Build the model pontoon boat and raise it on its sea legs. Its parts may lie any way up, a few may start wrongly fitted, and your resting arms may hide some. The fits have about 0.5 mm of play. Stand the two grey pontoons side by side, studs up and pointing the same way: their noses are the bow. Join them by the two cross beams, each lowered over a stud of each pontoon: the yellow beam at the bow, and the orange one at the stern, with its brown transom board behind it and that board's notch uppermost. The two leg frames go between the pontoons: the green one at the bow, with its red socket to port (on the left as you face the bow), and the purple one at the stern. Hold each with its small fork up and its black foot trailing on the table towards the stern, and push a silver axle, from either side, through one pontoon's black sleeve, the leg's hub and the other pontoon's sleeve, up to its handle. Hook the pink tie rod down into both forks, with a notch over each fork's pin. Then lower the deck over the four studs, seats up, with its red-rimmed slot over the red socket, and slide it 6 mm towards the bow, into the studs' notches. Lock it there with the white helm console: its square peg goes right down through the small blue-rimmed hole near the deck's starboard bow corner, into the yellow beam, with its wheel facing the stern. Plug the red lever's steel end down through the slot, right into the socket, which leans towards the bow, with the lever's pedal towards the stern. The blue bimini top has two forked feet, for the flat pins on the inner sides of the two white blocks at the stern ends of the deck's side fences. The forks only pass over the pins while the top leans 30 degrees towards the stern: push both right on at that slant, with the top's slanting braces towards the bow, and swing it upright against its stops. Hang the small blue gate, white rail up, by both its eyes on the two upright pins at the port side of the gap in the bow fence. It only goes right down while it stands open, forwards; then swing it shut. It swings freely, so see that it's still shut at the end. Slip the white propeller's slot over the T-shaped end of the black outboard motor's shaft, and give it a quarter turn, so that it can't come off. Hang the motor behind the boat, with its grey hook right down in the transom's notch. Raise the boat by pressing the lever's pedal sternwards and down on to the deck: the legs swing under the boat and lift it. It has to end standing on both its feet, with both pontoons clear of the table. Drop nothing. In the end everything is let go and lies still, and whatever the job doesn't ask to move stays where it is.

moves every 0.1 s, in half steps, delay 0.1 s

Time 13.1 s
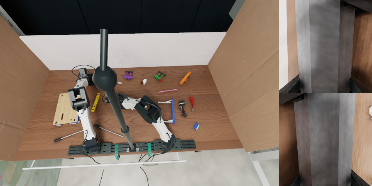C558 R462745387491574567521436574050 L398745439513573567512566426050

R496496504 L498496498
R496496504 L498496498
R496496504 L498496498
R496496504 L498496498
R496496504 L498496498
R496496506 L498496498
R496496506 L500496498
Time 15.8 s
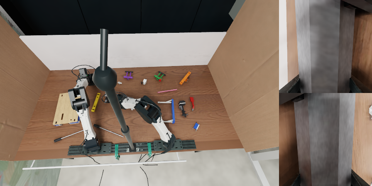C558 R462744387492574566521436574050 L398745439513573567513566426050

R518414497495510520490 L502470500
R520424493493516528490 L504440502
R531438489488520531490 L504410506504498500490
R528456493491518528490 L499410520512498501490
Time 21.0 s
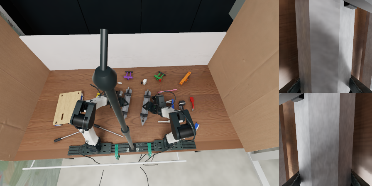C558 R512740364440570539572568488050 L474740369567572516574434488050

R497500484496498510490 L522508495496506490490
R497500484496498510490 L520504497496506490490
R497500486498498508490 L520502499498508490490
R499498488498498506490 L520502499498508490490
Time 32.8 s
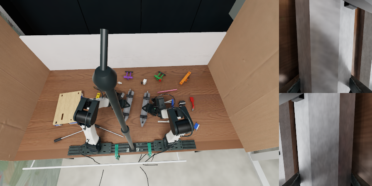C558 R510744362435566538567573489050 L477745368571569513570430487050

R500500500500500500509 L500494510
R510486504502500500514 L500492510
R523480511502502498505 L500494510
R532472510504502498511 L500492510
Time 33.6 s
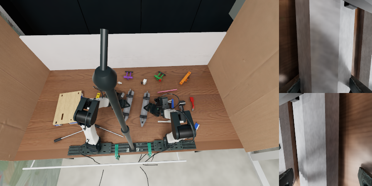C558 R517742360436568536568572486079 L477745368571569513570430487050

R548428504508498502500 L500494508
R548416534514500499500 L500494506
R549412558520502495500 L500494504
R545420566520504491500 L500494504
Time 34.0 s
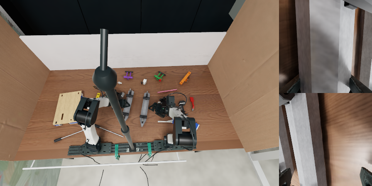C558 R527737358440572534570568480082 L477745369571569513570430487050

R549428568517506487460 L500494504
R557436571511510485460 L500494504
R564440579509514480479 L500494504
R568452577507516478500 L500494504
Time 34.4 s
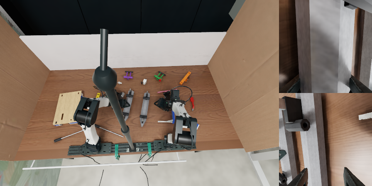C558 R534728366446575538574564480042 L477745369571569513570430487050

R570456577505518478500 L502494504
R572460578503518478500 L502494502
R574466578503518476500 L504494502
R576472578505520476500 L504494502
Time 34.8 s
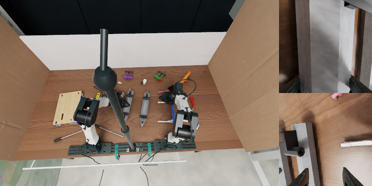C558 R544724377458581542580555474040 L477745369571569514571430487050

R578476576503520476500 L504494502
R579478574501520476500 L504494502
R579478574501522476500 L504494500
R579478574503522476500 L504494500
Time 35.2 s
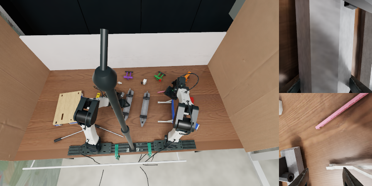C558 R555724388472585544584544468040 L477745369571569514571431487050

R581478574503522476500 L504494500
R583478572501522476500 L504494500
R583478572501524476500 L504494500
R583478572501524476500 L504494500
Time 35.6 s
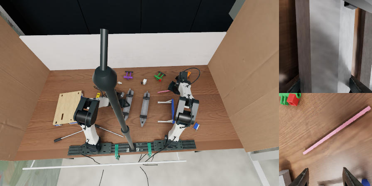C558 R565723399486588545586533461040 L477745369571570514571431487050

R583478572503524476500 L504494500
R585480570503526476500 L504494500
R585484568501526476500 L502494500
R585486568501526478500 L502494500
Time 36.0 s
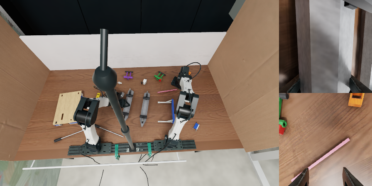C558 R576724409501590544586522454040 L477745369571570514571431487050

R583490568503526478500 L502496500
R585492566503526476500 L502496500
R583492564503526476500 L502496500
R579492560503526478500 L502496500
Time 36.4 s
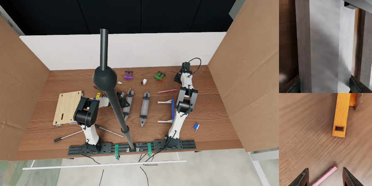C558 R586725420516589542584511447040 L477745369571569514571431487050

R564490543505522484500 L502496500
R552496535505520488500 L502496500
R545498528504516492500 L502496500
R541502528506514494500
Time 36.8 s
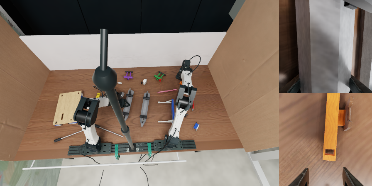C558 R594728427526588540581503442040 L477745369571569514571430487050

R537504522506512496500
R533500522506512496500
R529494523508512496500
R527490523508510498500
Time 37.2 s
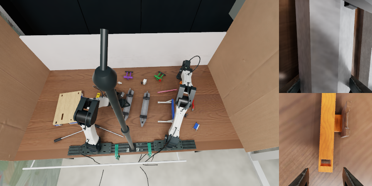C558 R597732429529588539580500440040 L477745369571569513570430487050

R527490523508510498500
R527490521508510498500
R525492517506510498500
R523490513506510498500
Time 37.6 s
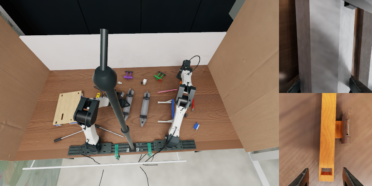C558 R598733432530587539580500440040 L477745369571569513570430487050

R520486509506510500500
R520484507506510500500
R518482509508508500500
R518484509508508500500
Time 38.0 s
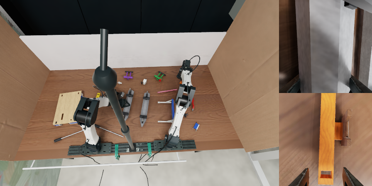C558 R599733432531587539579499439040 L477745369571569513570430487050

R516486507506508500500
R516486507506508500500
R518486507506508500500
R516486507506508500500
R516484507506508500500
R516484507506508500500
R516484507506508500500
R516486507506508500500
R516486507506508500500
R514488507506508500500
R512488507506508500500
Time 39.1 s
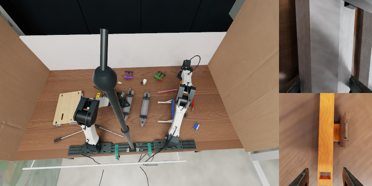C558 R599733432531587539579499439040 L477745369571569513570430487050

R512488507506506500500
R512488507506506500500
R512488507506506500500
R512488507506506500500
R510488506506506500500
R510488506506506500500
R510490506506506500500
R508490506504504500500
R508490506504504500500
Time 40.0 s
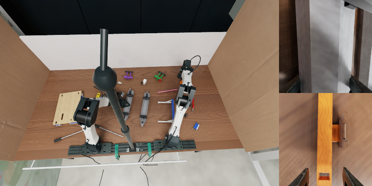C558 R600733432531586539578500438040 L477745369571569513570430487050

R508490506
R508494504
R508494502
R508494502
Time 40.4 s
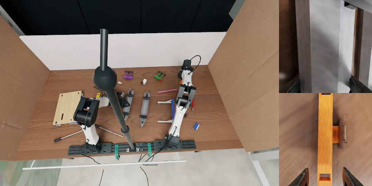C558 R600732433532586540578500438040 L477745369571569513570430487050

R506496502
R504496502
R502496504
R502496502
R502496502 L500506498
R502496502 L498512496496500502490
R502496502 L498512496
R502496502 L498508498
R502496502 L500504500498500500490
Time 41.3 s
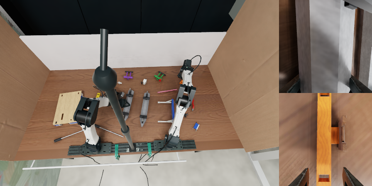C558 R601732433532586540578501437040 L477745369571569513570430487050

R502496502
hold
hold
hold
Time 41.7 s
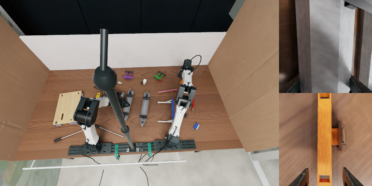C558 R601731433532586541577501437040 L477745369571569513570430487050

hold
hold
L500504500
L500504498
L500504498
L500504498
L500504498
L500504498
L500504498
L500506498
L500504498
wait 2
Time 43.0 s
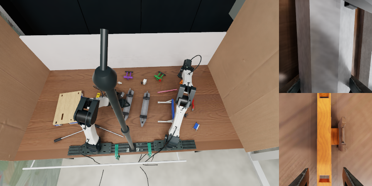C558 R601731433532586540577501436040 L477745369571569513570430487050

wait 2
L500500500
L500500500500500500514
L500500500500500500509
L500500500500500500507
L498504498
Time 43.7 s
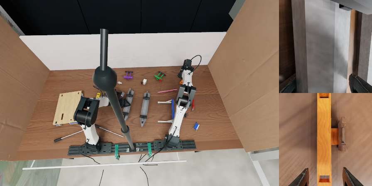C558 R601731433532586540577501436040 L477744370572568513569429487059

L496506498
L496506498
L496506498
L488488503504500502506
L481470511508502500506
L473464513508502500511
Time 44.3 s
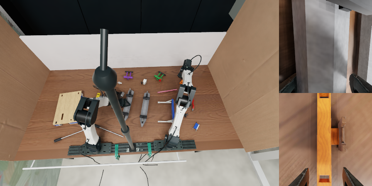C558 R601731433532586540577501436040 L476744370572568513569429487062

L471458513510502498509
L465452510510502498514
L457450510508502500510
L454450508506502502505
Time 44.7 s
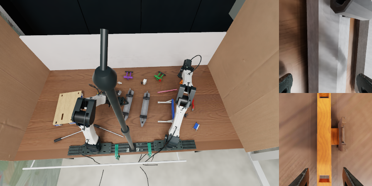C558 R601731433532586540577501436040 L471740371572568512569429489079

L452450504504502502500
L440454505503504512500
L427456513507504522500
L443466517513506521500
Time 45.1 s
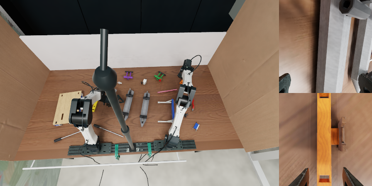C558 R601731433532586540577501436040 L460733371570571508571430494081

L435480517513506531469
L423490510506508538469
L427494513504506536485
L419500516504506540500
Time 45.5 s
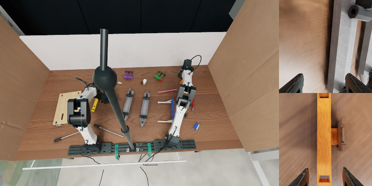C558 R601731433532586540577501436040 L452730374563577509578438491051

L413508510498506544500
L422516504496504540500
L416518506494504544500
L410516504492504546500
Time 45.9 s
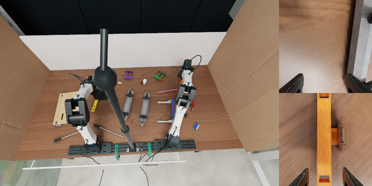C558 R601731433532586540577501436040 L440728376549587509587452489051

L420514504494504540500
L414514504492504542500
L408512502490504546500
L418512502490504542500
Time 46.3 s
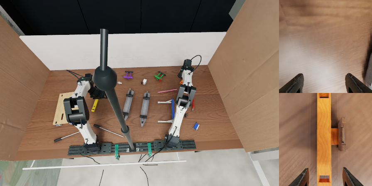C558 R601731433532586540577501436040 L428728379531595507595469489051

L416510500490504542500
L418510498490504542500
L418510500490504540500
L438510495490502532500
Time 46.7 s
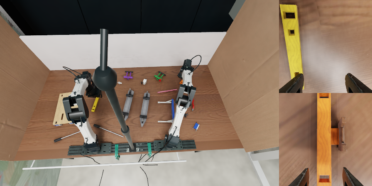C558 R601731433532586540577501436040 L418728380517598505598483488051

L452522494491502526500
L464530490491502520500
L468534490491500518500
L470534491491500516500
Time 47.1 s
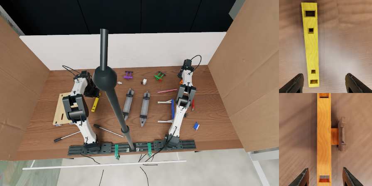C558 R601731433532586540577501436040 L412730381508600504599492487051

L475536485489500514500
L477538483489500514500
L479538481489500512500
L479538477487500511500
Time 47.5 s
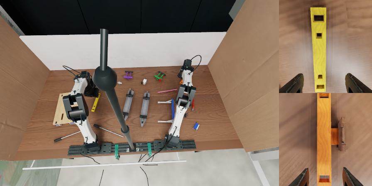C558 R601731433532586540577501436040 L410732383505600505599496486051

L481538477487500511500
L483532477488500509500
L487528475488498507500
L489524477490498508500
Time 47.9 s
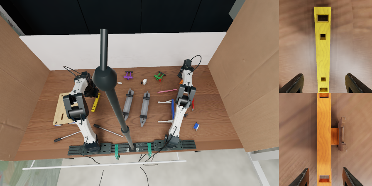C558 R601731433532586540577501436040 L409734383503600504599498486051

L489524477490498508500
L491524478490498508500
L491522478490498508500
L491522478490498508500
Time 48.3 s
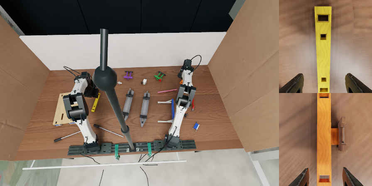C558 R601731433532586540577501436040 L409734383503600504599498486051

L491522478490498508500
L491522478490498508500
L491522478490498508500
L493516482492500506500
L494510490494500504500
L498506494
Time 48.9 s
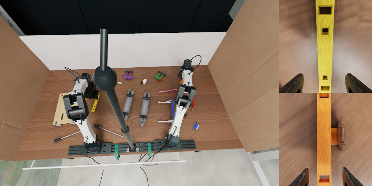C558 R601731433532586540577501436040 L408736380501600501599499486051

L500504496
L500502496
L500502496
L500502496
L500502496
L502502498
L502502498
hold
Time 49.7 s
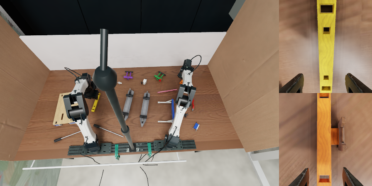C558 R601731433532586540577501436040 L407736380500600500599500486051

hold
hold
L506524500
L510544500498498502500
L512554497
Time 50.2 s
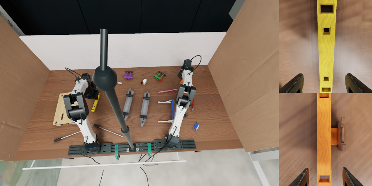C558 R601731433532586540577501436040 L407738380500600500599500486051

L510552494
L510540498
L508532500
L506526500
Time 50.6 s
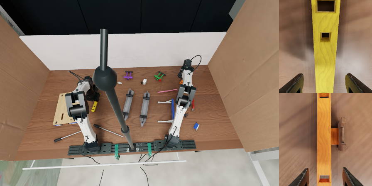C558 R601731433532586540577501436040 L408746380499600499599500488051

L508522498
L508520500
L508518500
L502512500
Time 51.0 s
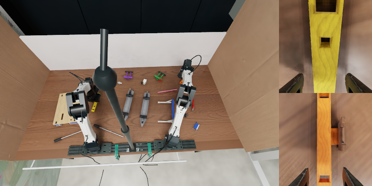C558 R601731433532586540577501436040 L408750380499600498599500488051

L496504500
L496500502502502500460
L498500502502502500460
L500500502502502500470
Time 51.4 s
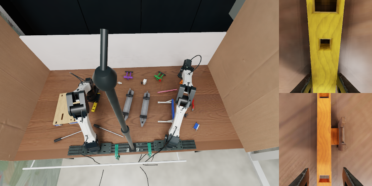C558 R601731433532586540577501436040 L408750379499600498599500488027

L500500502502502500478
L502500502502502500478
L502500502502502500478
hold
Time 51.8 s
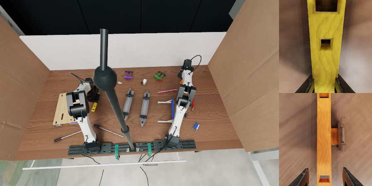C558 R601731433532586540577501436040 L408750380499600498599501488024

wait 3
R498500500 L506472504504504500490
R496502500500500502500 L512444509506506500490
L515418515508508502490
L519392529516510503490
L542394540522520501490
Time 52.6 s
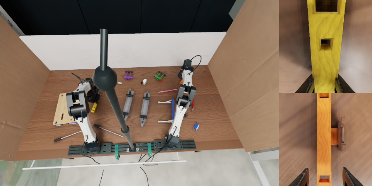C558 R601731433532586540577501436040 L409747377500600495599499486024

L564410533520528499490
L579430522514532497490
L585438514512536497490
L588436512512536497490
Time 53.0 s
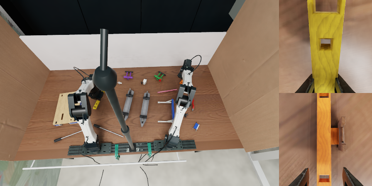C558 R601732433532586540577501436040 L418739379499600498596500472024

L577436514514532497490
L574452502508534498490
L573470487502536502490
L555472491502528502490
